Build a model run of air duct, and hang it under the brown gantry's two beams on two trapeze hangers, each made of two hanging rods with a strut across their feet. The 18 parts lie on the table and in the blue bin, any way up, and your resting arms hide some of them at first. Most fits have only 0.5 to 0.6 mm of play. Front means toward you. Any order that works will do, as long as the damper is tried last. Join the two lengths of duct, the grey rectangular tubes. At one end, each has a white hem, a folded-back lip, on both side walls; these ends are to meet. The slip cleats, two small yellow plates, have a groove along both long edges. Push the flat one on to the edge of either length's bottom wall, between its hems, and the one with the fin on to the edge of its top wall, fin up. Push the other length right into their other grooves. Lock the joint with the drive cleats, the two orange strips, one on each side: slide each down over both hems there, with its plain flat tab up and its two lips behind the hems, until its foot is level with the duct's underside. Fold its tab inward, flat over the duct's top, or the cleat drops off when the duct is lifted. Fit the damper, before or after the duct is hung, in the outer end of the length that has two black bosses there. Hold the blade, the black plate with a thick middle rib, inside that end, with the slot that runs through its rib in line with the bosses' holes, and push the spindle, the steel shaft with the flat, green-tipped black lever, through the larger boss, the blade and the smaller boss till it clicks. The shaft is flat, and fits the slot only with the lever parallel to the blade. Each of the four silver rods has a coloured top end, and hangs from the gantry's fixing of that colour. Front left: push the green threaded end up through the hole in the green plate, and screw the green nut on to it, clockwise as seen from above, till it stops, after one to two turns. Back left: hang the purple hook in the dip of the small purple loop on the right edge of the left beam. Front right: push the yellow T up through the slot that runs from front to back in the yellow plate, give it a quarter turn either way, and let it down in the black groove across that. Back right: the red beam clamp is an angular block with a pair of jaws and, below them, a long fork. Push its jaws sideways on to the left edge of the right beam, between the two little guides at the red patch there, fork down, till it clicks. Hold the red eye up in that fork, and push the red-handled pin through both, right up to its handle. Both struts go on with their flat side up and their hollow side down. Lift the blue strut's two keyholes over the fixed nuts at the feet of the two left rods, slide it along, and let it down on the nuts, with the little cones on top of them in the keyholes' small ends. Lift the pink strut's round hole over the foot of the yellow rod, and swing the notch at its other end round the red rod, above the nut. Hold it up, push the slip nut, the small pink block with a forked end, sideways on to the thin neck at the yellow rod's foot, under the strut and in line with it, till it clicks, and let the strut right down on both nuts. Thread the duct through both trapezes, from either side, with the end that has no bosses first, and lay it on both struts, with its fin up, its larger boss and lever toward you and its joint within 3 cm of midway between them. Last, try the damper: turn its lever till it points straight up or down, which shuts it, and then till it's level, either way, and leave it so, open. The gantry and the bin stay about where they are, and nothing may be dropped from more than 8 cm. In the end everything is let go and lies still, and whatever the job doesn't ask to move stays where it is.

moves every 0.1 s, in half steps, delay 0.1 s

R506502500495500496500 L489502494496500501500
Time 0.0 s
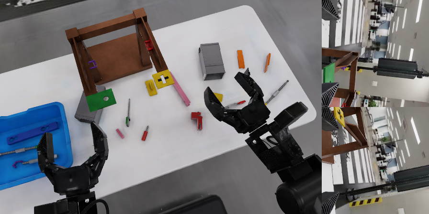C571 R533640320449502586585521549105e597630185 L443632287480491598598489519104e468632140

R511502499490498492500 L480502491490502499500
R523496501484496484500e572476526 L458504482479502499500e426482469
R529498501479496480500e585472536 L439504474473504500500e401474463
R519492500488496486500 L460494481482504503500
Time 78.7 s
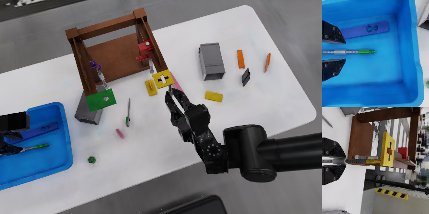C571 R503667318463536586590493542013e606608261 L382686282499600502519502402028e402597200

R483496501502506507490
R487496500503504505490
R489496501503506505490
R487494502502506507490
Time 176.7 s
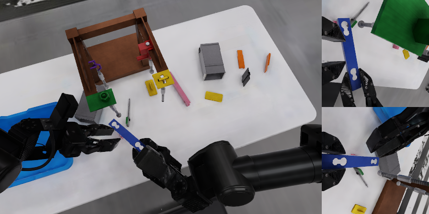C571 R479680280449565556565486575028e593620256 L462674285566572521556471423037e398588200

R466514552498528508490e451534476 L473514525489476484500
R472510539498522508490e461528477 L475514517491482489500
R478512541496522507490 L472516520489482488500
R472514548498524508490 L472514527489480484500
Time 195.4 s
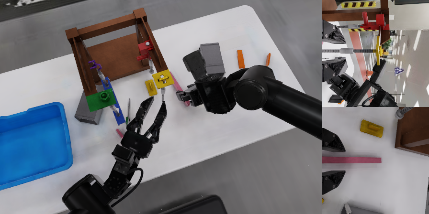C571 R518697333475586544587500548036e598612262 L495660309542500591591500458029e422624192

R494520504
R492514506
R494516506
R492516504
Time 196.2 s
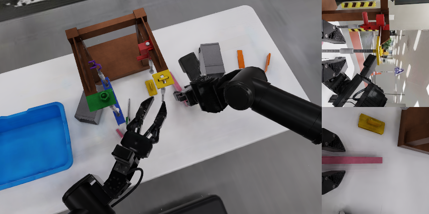C571 R516704336476587544588500548036e592614263 L495660309542500591591500459029e422624192

R496506501500500500464
R496502499500500500464
R496500499502500501475
R496500499502500501487
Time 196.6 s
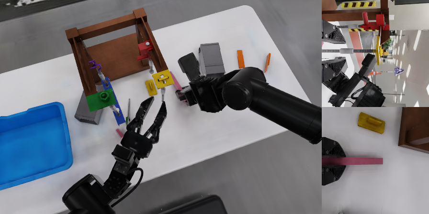C571 R516705336476587544588500548014e591614264 L495660309541500591591500459029e422624192

R499502497500500500487
R500500500500500500487
R500500500
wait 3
R501488498
R501476496
R501458498499500504490
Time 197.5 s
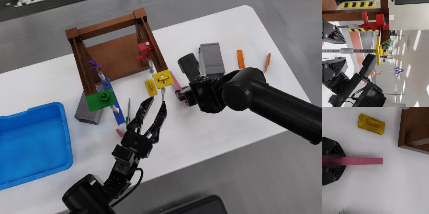C571 R516704335477587544588499548014e592614263 L495660309541500591591500459029e422624192

R501444498499502508490
R494456498498504520490
R487476494493506529490
R489490494489508532490
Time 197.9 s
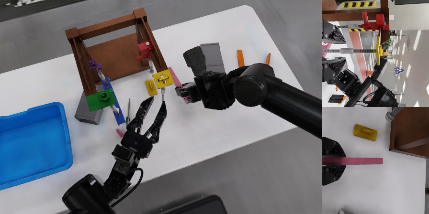C571 R514695334468585542588510546015e597612262 L495660309541500591591500459029e422624192

R486490498491510535490
R490494497491510535490
R492496493491510535490
R493496496491512533490
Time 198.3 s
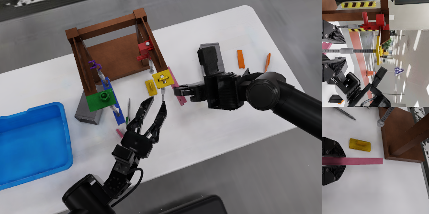C571 R510693333449577539584536540015e603614258 L495660309541500591591500459029e422624192

R491496495489510534490
R490496497489510534490
R492496499491512535490e501522471
R489496494491510535490e497526470
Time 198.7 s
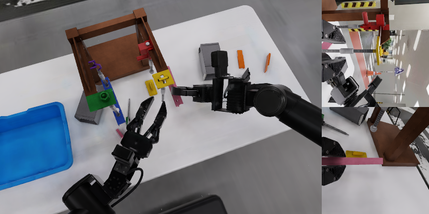C571 R507692331433564537574560530015e605617253 L495660309541500591591500459029e422624192

R489496494489510534490
R490496499491510535490
R490496497491510535490
R491498495489510534490
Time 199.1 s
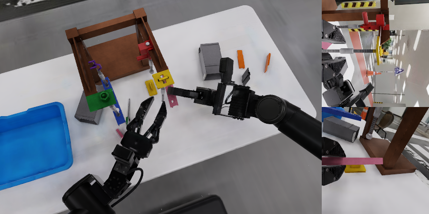C571 R504690330420547538557579522015e603621248 L495660309541500591591500459029e422624192

R490496499489510534490
R490496499489512534490
R490496497491512535490
R489498494491510533490
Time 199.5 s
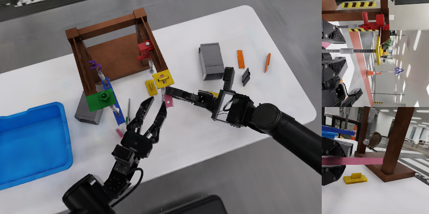C571 R501688329413528541535593512015e599625245 L495660309541500591591500459029e422624192

R490500497490508530490
R496500501493506521490
R495498503493506521490
R491492501493508527490
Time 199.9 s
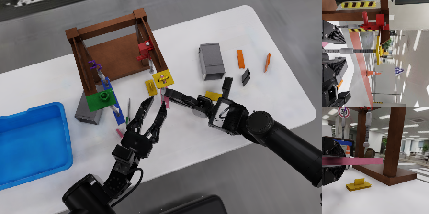C571 R499687328411513544516599505015e593628244 L495660309541500591591500459029e422624192

R494498500494506519490
R497500501494504513490
R499496504496504513490
R497498501498502508490
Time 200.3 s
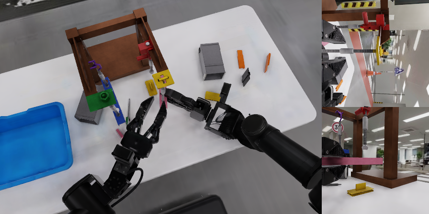C571 R497686327412502547503600500015e588629244 L495660309541500591591500459029e422624192

hold
hold
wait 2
R499494502 L502498507
R499492502500498500490 L506498515
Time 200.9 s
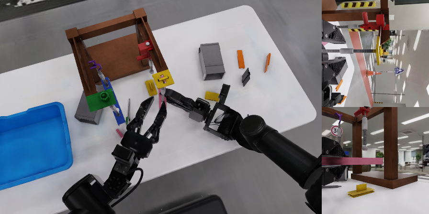C571 R497686327412501547501600499015e587629245 L496660309541500591591500459029e422624192

R500490500 L510498527
R499490502502498501490 L511498531
R498492499 L508496528
R500496500 L505498523
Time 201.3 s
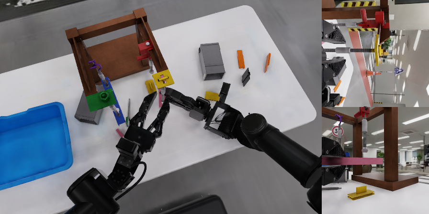C571 R497685327411501546501600500015e588629245 L498659313541500591591500459029e425625195

L505498518
L505500516
L504500514
L504498514
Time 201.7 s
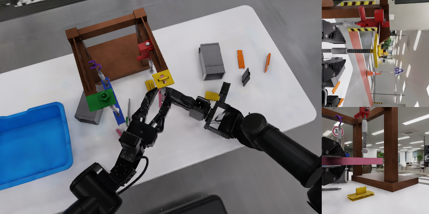C571 R497685328411501546500600500015e588629245 L499659316541500591591500459029e427625198

L506498515
L504498514
L501500509500502500471
L499500504500502500471
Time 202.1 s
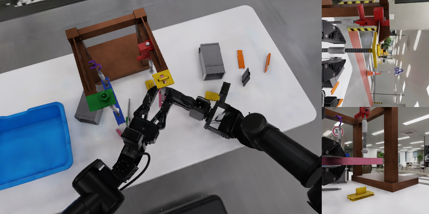C571 R497684327411500546500600500015e588629245 L500659319542500591591500458024e428626199

L499498502500500500481
L499496502500500500488
L499496502500500500488
L499496502500500500488
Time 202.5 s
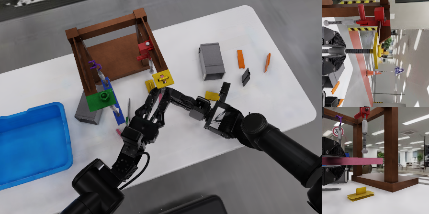C571 R497684327411500546500600500015e588629245 L500660319542500591591500458013e428626199

hold
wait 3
R496500499500496500490
R492502498
R495502503
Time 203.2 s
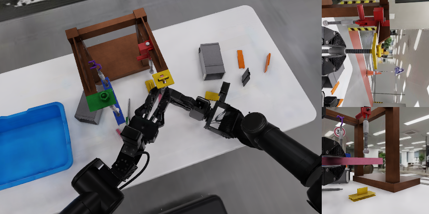C571 R496684327410500545500600500015e587629245 L500659319542500591591500458013e428626200

hold
R499496502
R500492500
R500486500
